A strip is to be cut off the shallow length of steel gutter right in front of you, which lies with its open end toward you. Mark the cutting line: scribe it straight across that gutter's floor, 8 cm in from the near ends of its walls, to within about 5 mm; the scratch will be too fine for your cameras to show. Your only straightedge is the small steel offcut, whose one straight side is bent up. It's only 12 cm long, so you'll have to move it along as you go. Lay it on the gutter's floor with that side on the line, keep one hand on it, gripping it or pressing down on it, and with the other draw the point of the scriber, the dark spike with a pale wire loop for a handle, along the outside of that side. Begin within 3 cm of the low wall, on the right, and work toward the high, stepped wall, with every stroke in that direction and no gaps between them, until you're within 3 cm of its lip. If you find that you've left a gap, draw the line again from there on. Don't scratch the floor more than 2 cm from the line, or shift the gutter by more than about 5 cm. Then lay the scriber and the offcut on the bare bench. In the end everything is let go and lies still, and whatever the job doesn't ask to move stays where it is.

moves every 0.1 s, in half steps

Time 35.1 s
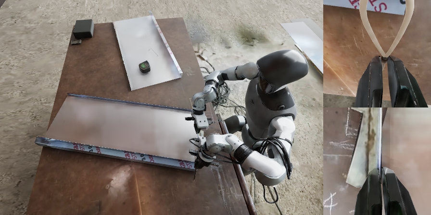C555 R546718363505587451401499489001e568678420 L535700310476595481596520480006e580648293

R572498518498466499499 L494574392441566495494
R551512512498476499499 L490568399445560496494
R537524508498484499499 L490562404451554495494
R518530503498492499499 L492562426462542496494
R505530504 L493564440470532497494
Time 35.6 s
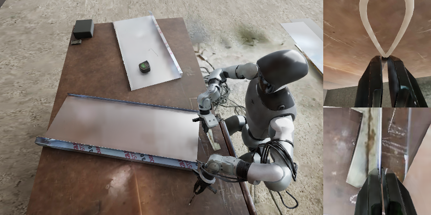C555 R556722365514586451404501473001e572678425 L533716290467585460580503440006e583651290

R499526504 L494558468483518499494
R500524503 L494550485492508501494
R499518502 L495534494
R499516502 L495522496
R502510501 L496514495
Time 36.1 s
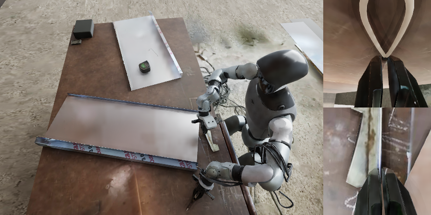C555 R555725365514586451404500473001e573679424 L533726288464583458576500435006e581657292

R502506501 L497514498
R502504501 L498508496
R502504501 L503506500
L506506502
R502504501 L506506502
R502504501 L506506502
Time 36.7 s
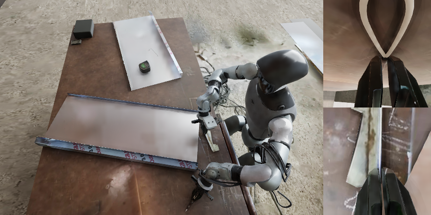C555 R555726365514586451404500473001e573679424 L532726287462582457576501435006e581658292

L506504502
L506504502
L506504502
L506504502
L506504502
L505504504
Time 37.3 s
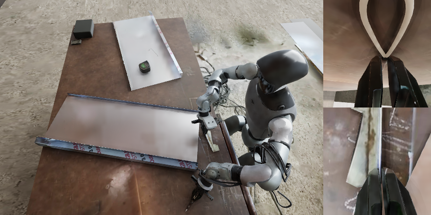C555 R555726365514586451404500473001e573680424 L532726287462582457576501435006e581658292

R502498501500502500517 L503504502501500496522
R502494501500502500517 L503504502500500497522
R500492500500500500512 L504502501501498498516
R497490500 L506500499
R499482504 L506492499
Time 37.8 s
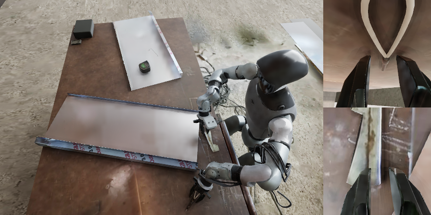C555 R555725365513586451403500474017e573679425 L532726287463583457576501435027e581657292

R500474507 L506482499
R501452516 L504456501
R501434518 L502436501
R503432520 L502434504
R503438515 L502444507
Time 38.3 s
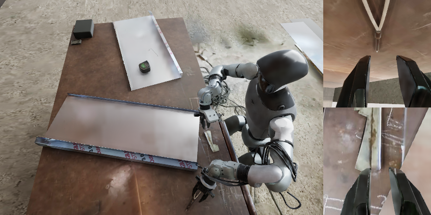C555 R555715368512587452403499474017e572676428 L534717286464583457577500436027e584652290

R503454512 L501460506
R501466508 L496470505
R501482506 L496482505
R500490503 L495488504
R499496502 L496492502
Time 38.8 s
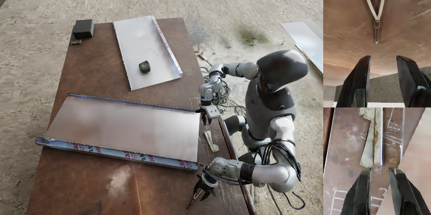C555 R556710370513586451403499474017e572673429 L535713287465583457576499435027e586650289

R499496502 L493492502
R499498502 L493492502
L493492502
R499498502 L493492502
R499496502 L493492502
L496496502
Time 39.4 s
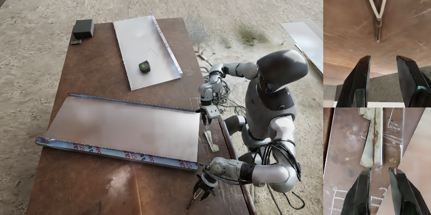C555 R556710370513586451403500474017e572673429 L534712287464583457576500435027e586650289

L496496502
L497496500
L497496500
L497496500
L497496500
L497496500
L497496500
hold
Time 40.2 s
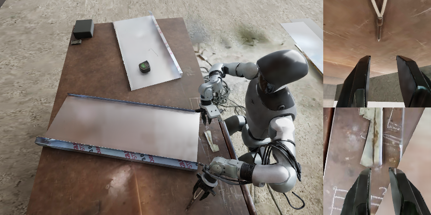C555 R556710370513586451403499474017e572673429 L534712287464583457576500435027e586650289

hold
hold
hold
hold
hold
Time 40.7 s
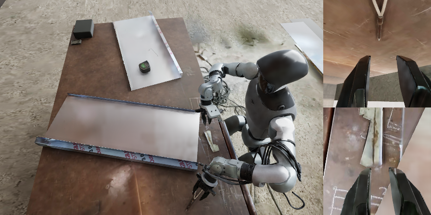C555 R556710370512586451403499474017e572673429 L534712287464583457576500435027e586649289

hold
hold
hold
hold
hold
